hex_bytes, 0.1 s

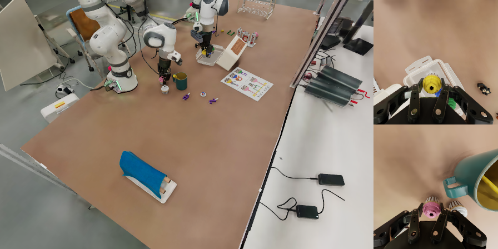R -184 827 972, -22 97 -14, 53 0 -85, 53. L 112 795 1218, -1 100 1, -51 -1 86, 53. Camera 858, -2 81 59, 100 3 0

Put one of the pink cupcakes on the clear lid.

80080080080080080065E7FC80182C800800800689
